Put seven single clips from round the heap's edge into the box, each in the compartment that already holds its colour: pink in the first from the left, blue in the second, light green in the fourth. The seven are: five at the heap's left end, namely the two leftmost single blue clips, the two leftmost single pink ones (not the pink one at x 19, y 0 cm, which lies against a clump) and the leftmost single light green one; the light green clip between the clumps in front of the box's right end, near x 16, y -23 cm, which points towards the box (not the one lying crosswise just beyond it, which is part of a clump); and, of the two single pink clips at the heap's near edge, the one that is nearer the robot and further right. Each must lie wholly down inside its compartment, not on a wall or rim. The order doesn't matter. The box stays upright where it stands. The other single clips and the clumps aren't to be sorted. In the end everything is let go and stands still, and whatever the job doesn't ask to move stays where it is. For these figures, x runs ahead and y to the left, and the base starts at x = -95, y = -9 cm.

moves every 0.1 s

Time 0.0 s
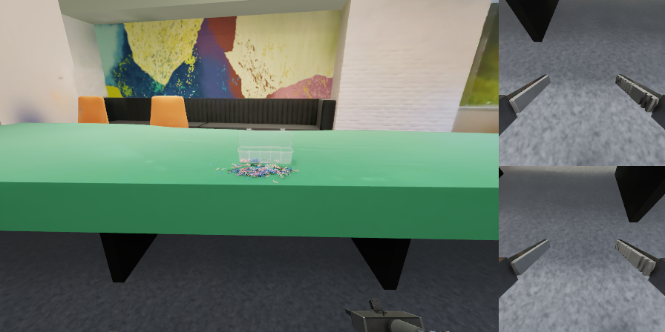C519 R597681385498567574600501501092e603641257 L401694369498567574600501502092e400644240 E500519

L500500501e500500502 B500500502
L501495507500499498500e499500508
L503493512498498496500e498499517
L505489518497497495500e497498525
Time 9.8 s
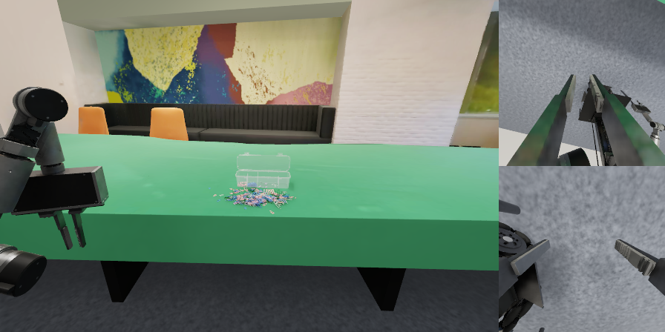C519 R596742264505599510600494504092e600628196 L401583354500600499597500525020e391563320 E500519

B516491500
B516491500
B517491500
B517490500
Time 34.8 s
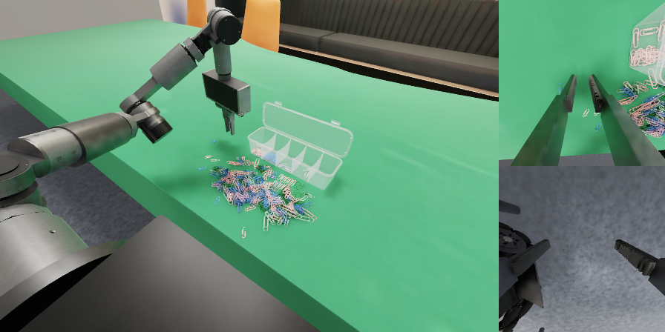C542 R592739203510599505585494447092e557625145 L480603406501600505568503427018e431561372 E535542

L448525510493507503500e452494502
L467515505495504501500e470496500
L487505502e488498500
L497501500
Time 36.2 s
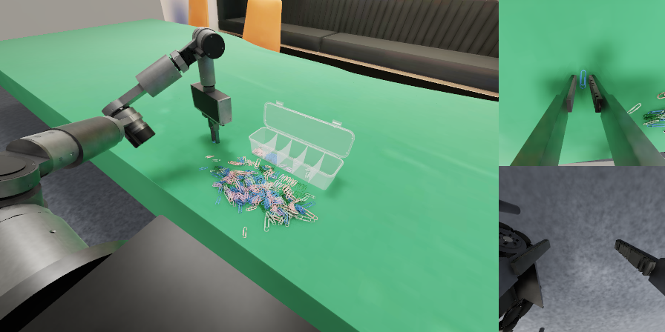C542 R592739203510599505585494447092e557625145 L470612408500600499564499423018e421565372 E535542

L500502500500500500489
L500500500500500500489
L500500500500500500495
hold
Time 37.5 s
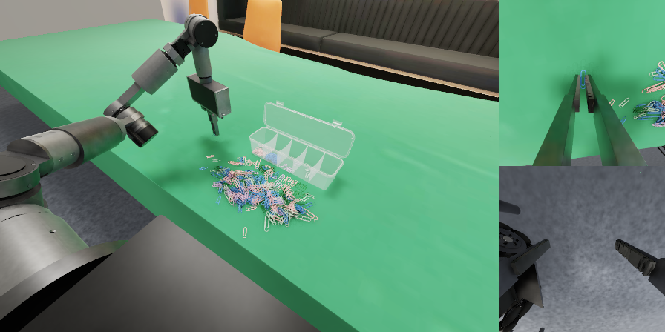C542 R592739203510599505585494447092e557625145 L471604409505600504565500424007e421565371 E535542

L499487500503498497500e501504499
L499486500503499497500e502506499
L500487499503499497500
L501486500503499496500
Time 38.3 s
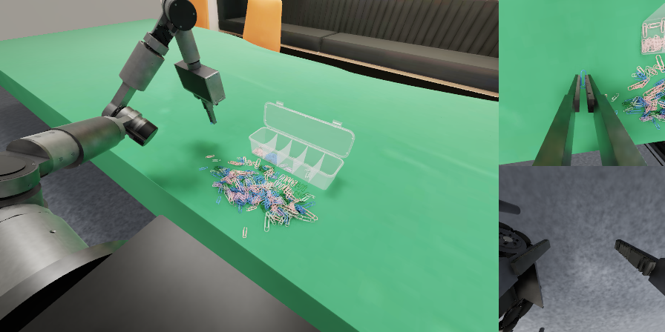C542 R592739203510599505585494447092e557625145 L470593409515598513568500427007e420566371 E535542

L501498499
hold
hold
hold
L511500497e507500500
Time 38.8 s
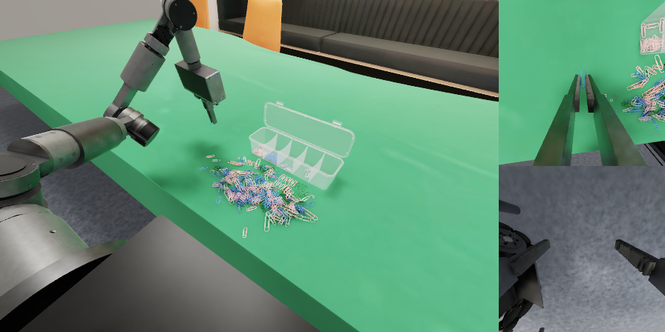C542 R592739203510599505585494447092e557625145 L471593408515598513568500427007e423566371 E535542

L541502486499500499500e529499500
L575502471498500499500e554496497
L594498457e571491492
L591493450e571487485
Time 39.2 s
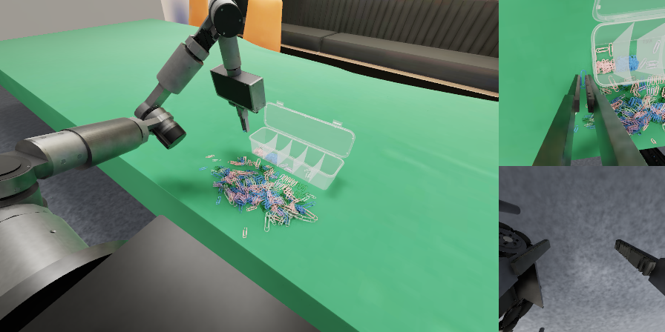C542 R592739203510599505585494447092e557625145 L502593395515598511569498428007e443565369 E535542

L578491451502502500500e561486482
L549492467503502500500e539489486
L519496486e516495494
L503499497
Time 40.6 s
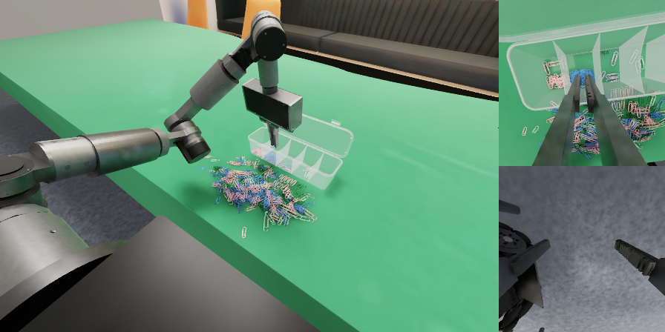C542 R592739203510599505585494447092e557625145 L519599384515598513568500427007e459570363 E535542

L499514500
L499514500
L499510501e504512495
L500508500e506511494
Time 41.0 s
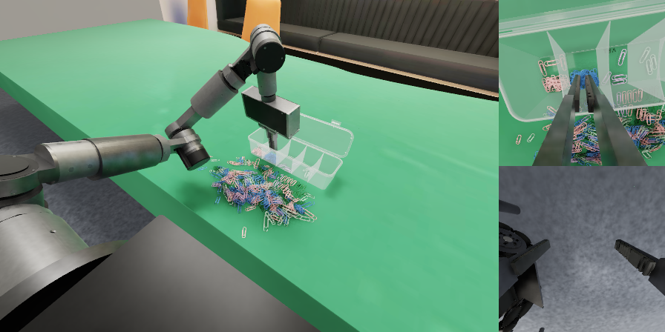C542 R592739203510599505585494447092e557625145 L518604384515598514568500427007e458575362 E535542

L501508499
L500505499499500500511
L500501500500499500511
L500500500500500500506
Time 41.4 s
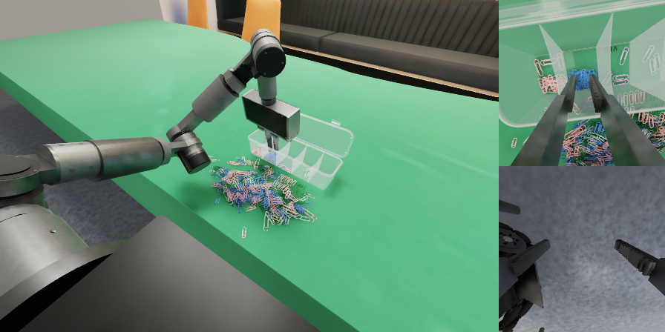C542 R592739203510599505585494447092e557625145 L519605384515598513568500427018e459576362 E535542

hold
hold
hold
L500493500
L500487500
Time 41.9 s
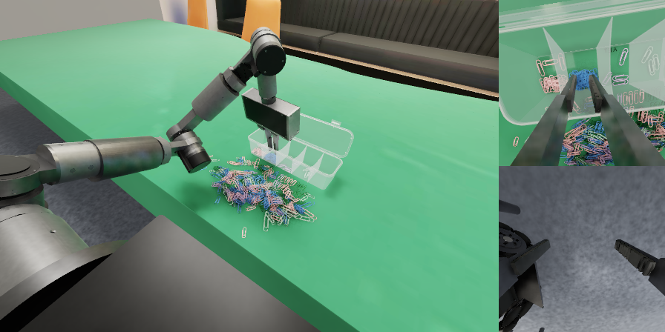C542 R592739203510599505585494447092e557625145 L519604384515598514568500427018e459575362 E535542

L501485500
L501486500e510493496
L500485500e511493495
L500485500
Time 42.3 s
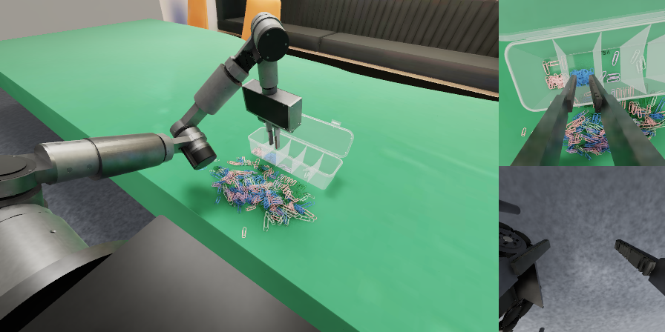C542 R592739203510599505585494447092e557625145 L519598384515598513568499427018e462572361 E535542

L500485500
L500491500
L500491500
L500488500e509493496
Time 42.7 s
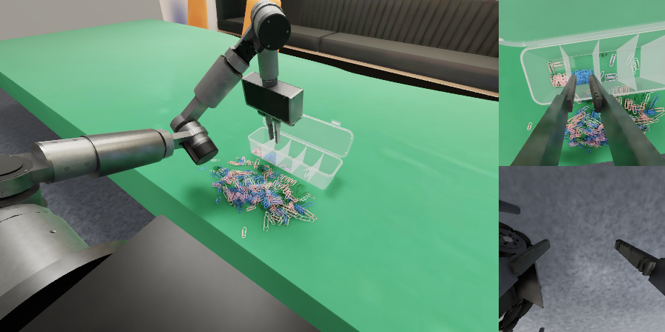C542 R592739203510599505585494447092e557625145 L519593384515598513568500427018e463569361 E535542

L500486500e510492495
L500492499
L500497500
hold
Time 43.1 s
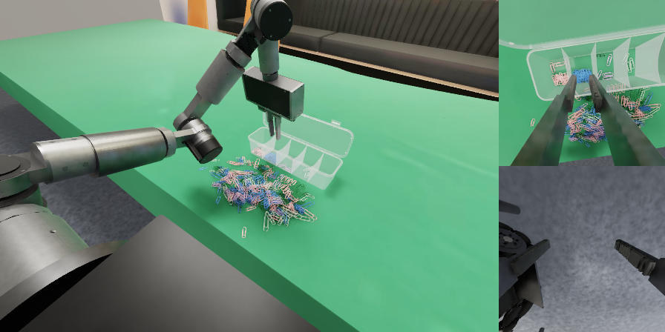C542 R592739203510599505585494447092e557625145 L519591384515598513568499427018e465567360 E535542

hold
L498500501e498500502
L493499506502502500500e489499507
L486499511504504500500e477497513
L478500514504506500500e465495518
L471501513504508501500e455493520
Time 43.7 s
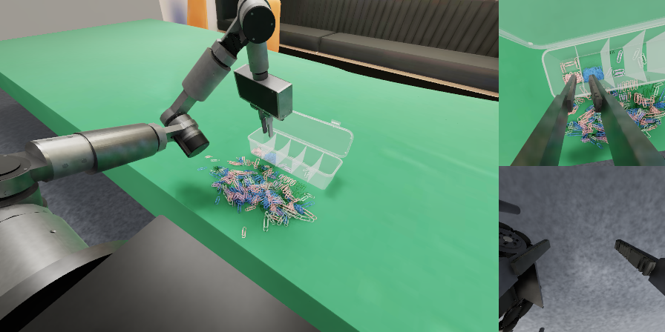C542 R592739203510599505585494447092e557625145 L512591388516597517562503422018e454566365 E535542

L464505510503509502500e447491520
L457510504502510504500e441489517
L450514497500510506500e438487513
L446518489497509507500e437486507
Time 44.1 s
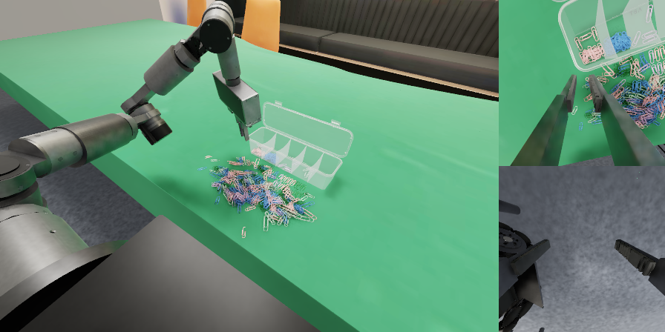C542 R592739203510599505585494447092e557625145 L494595388513598516549508413018e430561371 E535542

L444521482495508508500e439485502
L445521476493507508500e444485497
L448519472492506507500e449485494
L456515473492504506500e459487492
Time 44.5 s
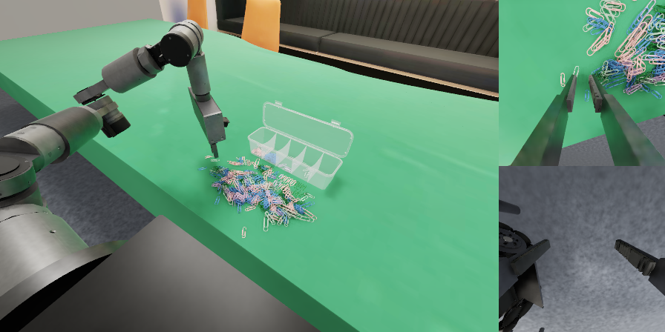C542 R592739203510599505585494447092e557625145 L472604377503600505539503408018e408555371 E535542

L466511478493502505500e470490493
L480507487496501503500e482494495
L492502495e493497498
hold
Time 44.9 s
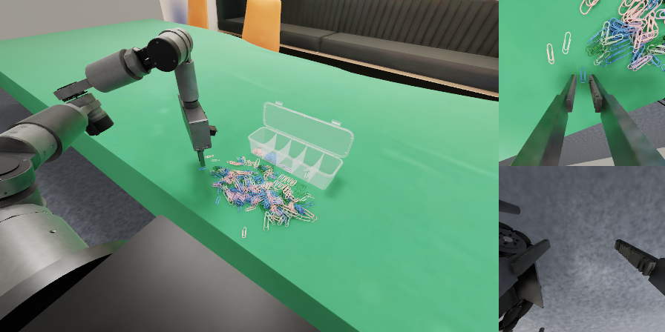C542 R592739203510599505585494447092e557625145 L464606372499600500538500407018e401553369 E535542

hold
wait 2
L500505500500501500500
L500510500
L500512499499502500500e503520501
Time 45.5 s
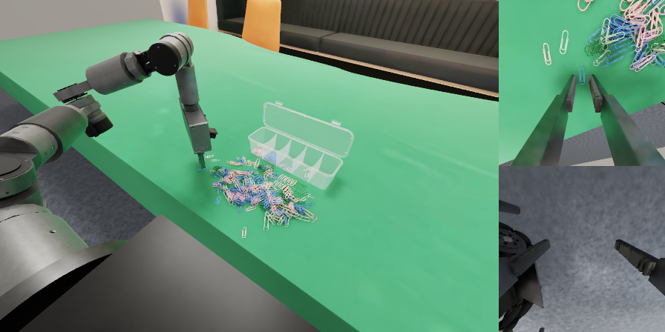C542 R592739203510599505585494447092e557625145 L464609372500600500537500407018e400555369 E535542

L500508499e506523501
L500507499
L500507500
L500505500
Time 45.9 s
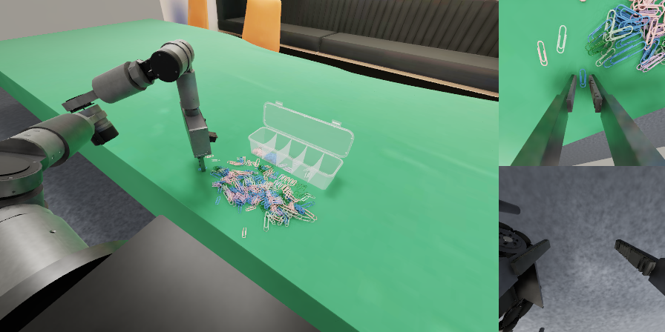C542 R592739203510599505585494447092e557625145 L464612372499600499536499407018e401561369 E535542

L500503500e505515500
L500502500500500500489e506514500
L500502499500500500489
hold
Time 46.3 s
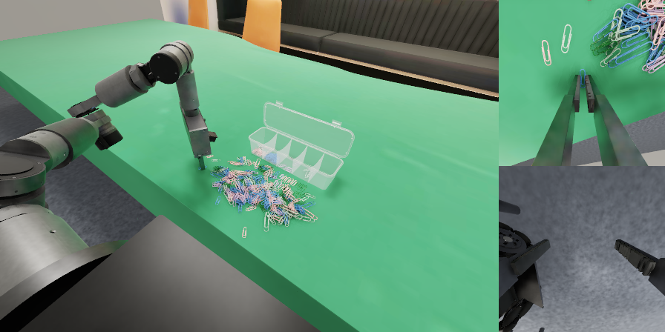C542 R592739203510599505585494447092e557625145 L464612373500600501537501407008e402564369 E535542

hold
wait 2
L501495500
L502490501
L501488501502494497500
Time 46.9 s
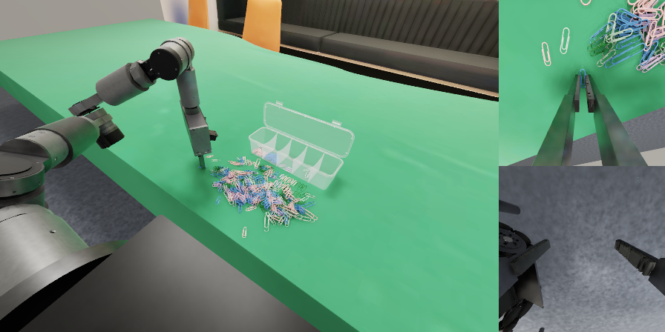C542 R592739203510599505585494447092e557625145 L465610373500600500538500407007e403563369 E535542

L500488500504488494500e494505498
L499488499504486494500e493508497
L499489498503486494500
L500493499502493496500
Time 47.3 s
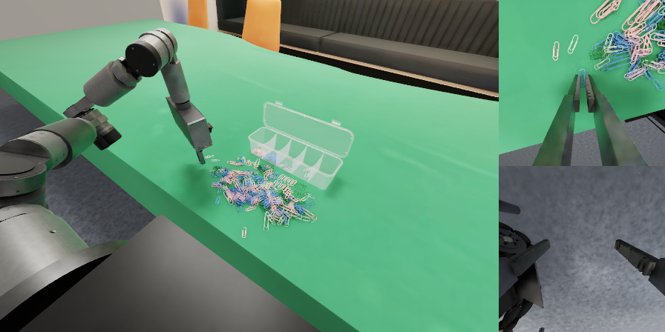C542 R592739203510599505585494447092e557625145 L465605372508599506554501416007e400564368 E535542

L499498501
hold
hold
hold
L505498503500499499500e505501501
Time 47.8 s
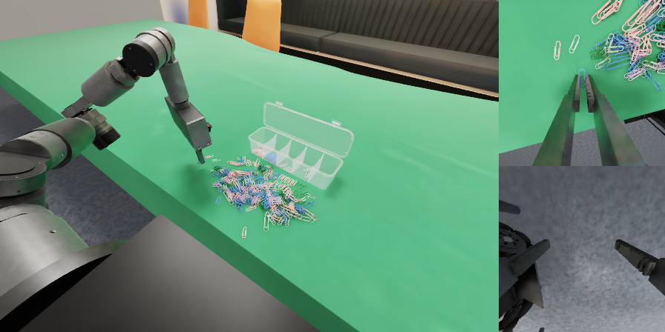C542 R592739203510599505585494447092e557625145 L465605373509599507555501416007e401564368 E535542

L519494511501498497500e517503505
L535489520502496496500e533504508
L549484526502495494500e548504509
L558480526502495494500e559503507
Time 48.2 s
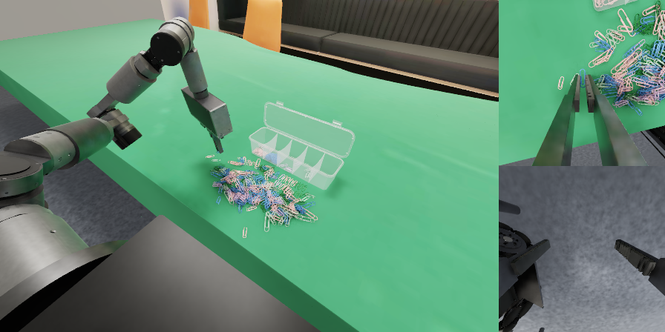C542 R592739203510599505585494447092e557625145 L481600382515598509560499420007e415565371 E535542

L563477522502494495500e568499503
L564477515501494497500e571494497
L560478506501496499500e569490491
L553480498501497500500e563488487
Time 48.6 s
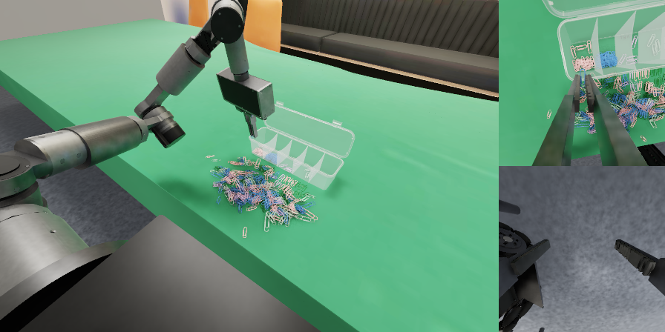C542 R592739203510599505585494447092e557625145 L506591388517598513567498425007e443563369 E535542

L544483492501497501500e553487484
L532488491500499502500e539488486
L519492493e524492490
L507497497e509497496
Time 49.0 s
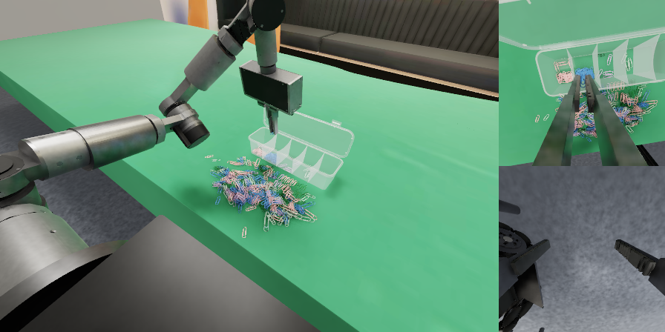C542 R592739203510599505585494447092e557625145 L518587384515598513567499426007e458560365 E535542

hold
hold
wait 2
L500505500
L500511500
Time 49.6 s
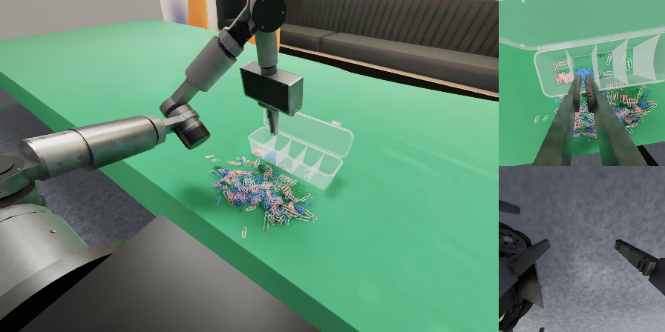C542 R592739203510599505585494447092e557625145 L518588384515598513567499426007e459561364 E535542

L500514500
L500515500e506519495
L500515500e508520494
L501512499
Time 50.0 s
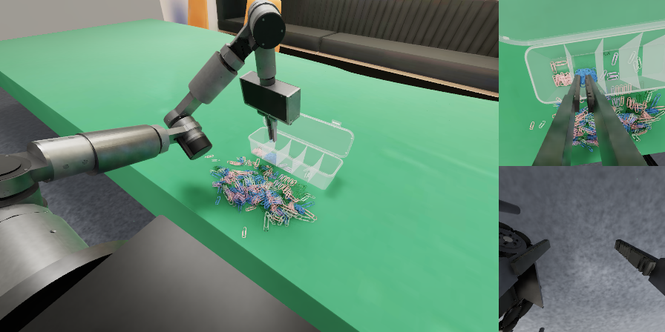C542 R592739203510599505585494447092e557625145 L517594385515598513568499427007e459567363 E535542

L500512500
L500513500
L500515500e503515495
L501514500e504516494
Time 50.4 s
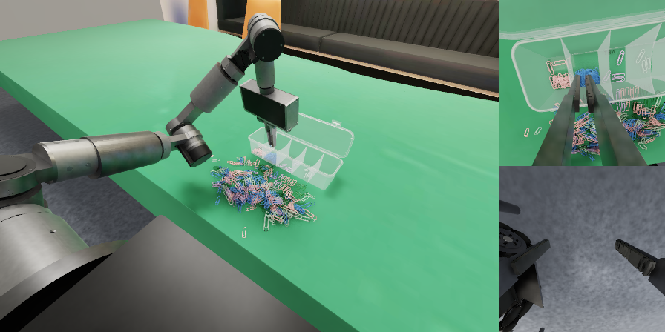C542 R592739203510599505585494447092e557625145 L517600385515598513568499427007e459572362 E535542

L501514499
L500512499
L500510500
L500508500
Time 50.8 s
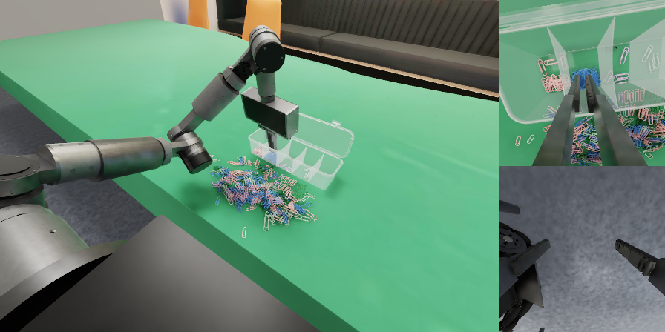C542 R592739203510599505585494447092e557625145 L518605384515598513568499426007e459576361 E535542

L500505500500500500511
L500501500500500500511e504503497
L500499500500500500506e504502497
hold
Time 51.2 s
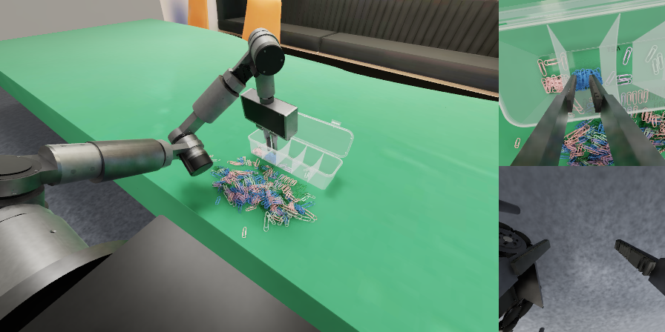C542 R592739203510599505585494447092e557625145 L518605385515598513568499427018e460578361 E535542

hold
hold
L500494500
L500488500
L501485500
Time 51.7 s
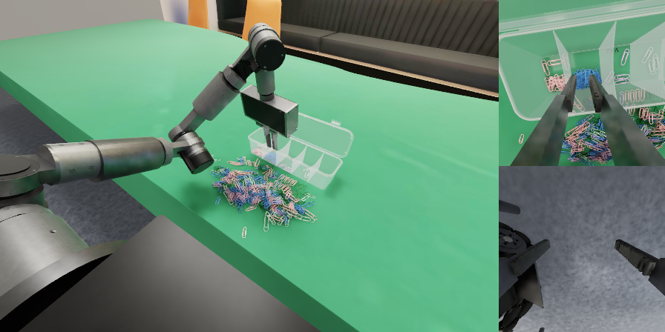C542 R592739203510599505585494447092e557625145 L518602385515598513568500427018e460576361 E535542

L500485500
L500485500
L500485500e510492496
L500485500e510492496
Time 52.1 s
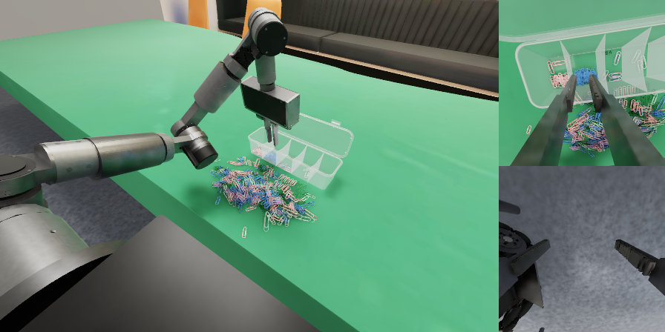C542 R592739203510599505585494447092e557625145 L518596385515598513568499426018e463572360 E535542

L501491499
L501491500
L500488500
L500485500
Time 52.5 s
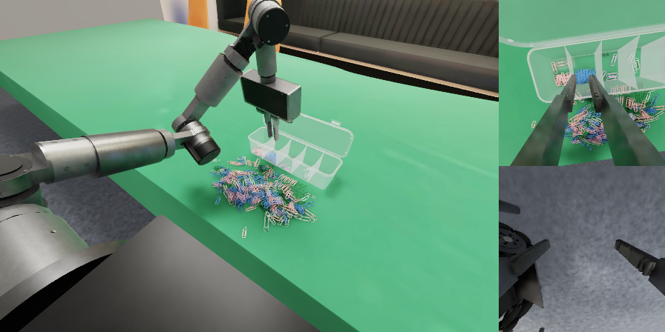C542 R592739203510599505585494447092e557625145 L518592385515598513568500427018e465568360 E535542

L500485500
L500485500
L500485500e508490496
L500487500e508492495
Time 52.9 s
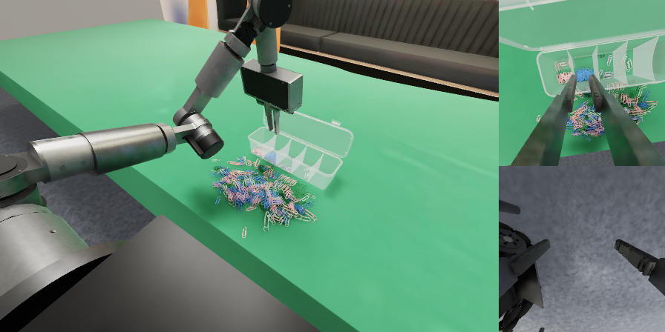C542 R592739203510599505585494447092e557625145 L518586385515598513568499426018e466564360 E535542

L501493499
L501498499
hold
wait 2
L497500503501500500500e497500502
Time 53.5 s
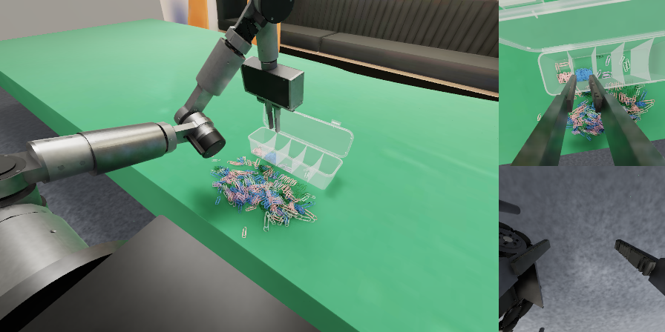C542 R592739203510599505585494447092e557625145 L518585385515598513568499426018e466563360 E535542

L490502509502503501500e486500509
L481504516503506501500e471499516
L470507520503508502500e458499521
L460511520503510504500e446497523
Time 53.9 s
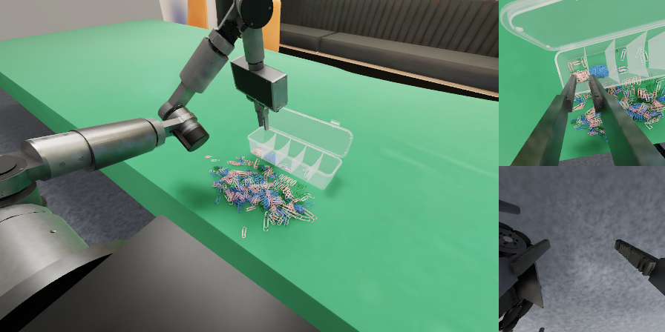C542 R592739203510599505585494447092e557625145 L508587391514598516560504420018e453562366 E535542

L452516516501511505500e438495521
L446521509499512506500e434494516
L441524501497512508500e431491511
L440525492494510508500e434488504
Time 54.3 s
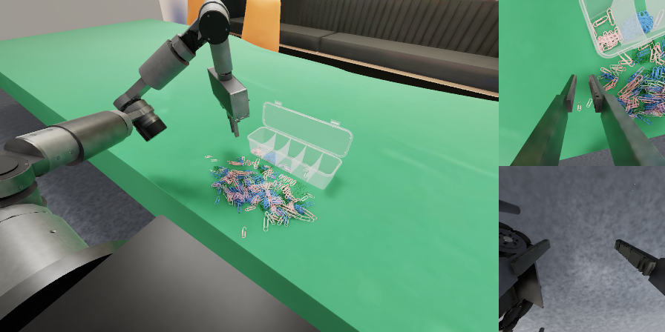C542 R592739203510599505585494447092e557625145 L486596393507599511543507410018e427559372 E535542

L443524485492508507500e440489499
L450521483492506506500e450489496
L461516484493504505500e462491494
L477509489496502503500e479494496
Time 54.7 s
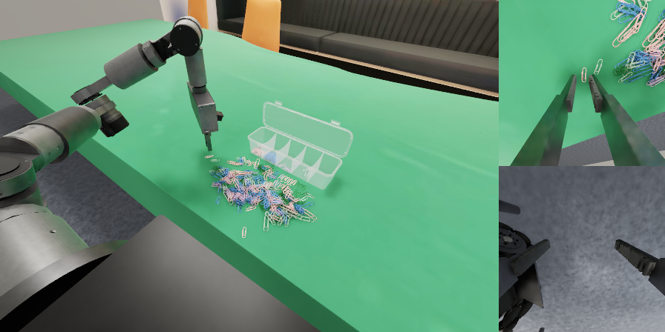C542 R592739203510599505585494447092e557625145 L467604387500600501536501407018e408556371 E535542

L491503496e491498498
hold
hold
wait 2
L500506500
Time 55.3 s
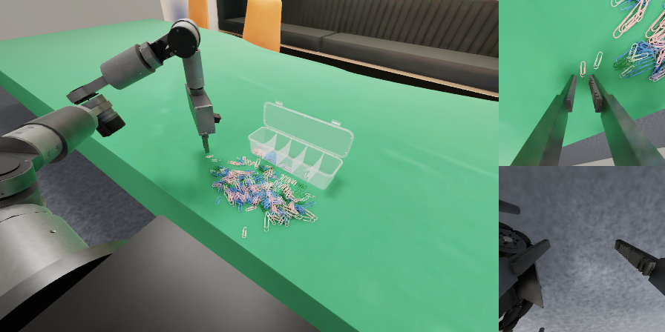C542 R592739203510599505585494447092e557625145 L466605386500600500535500406018e406556370 E535542

L500511500
L500513500
L500511500e506523500
L500508500e508525500
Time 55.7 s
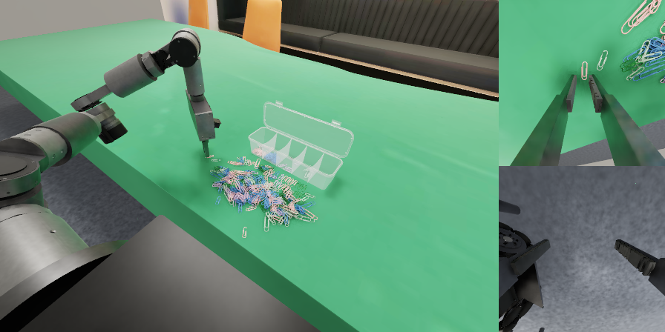C542 R592739203510599505585494447092e557625145 L465609386499600500535500406018e406561370 E535542

L500509499
L500507500
L500504500
L500503500e505512499
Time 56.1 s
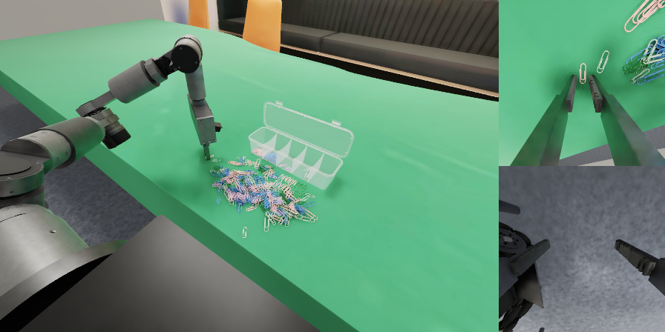C542 R592739203510599505585494447092e557625145 L466612386500600500535500406018e407564370 E535542

L500502500500499500489e505511500
L500501499499499500489
L500500499499500500495
hold
